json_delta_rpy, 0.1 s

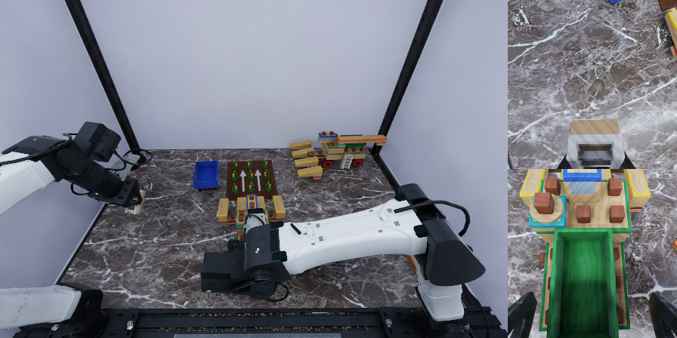R 138 1 143, 77 2 -64, 4 -100 2, 84. L 240 332 202, 39 -11 -91, -26 -97 0, 31. Camera -179 3 660, 76 1 -65, 0 -100 -1

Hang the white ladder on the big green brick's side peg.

{"right": {"position": {"x": 3.2, "y": 0.0, "z": -2.8}, "grip": 0.90}, "left": {"grip": 0.00}}
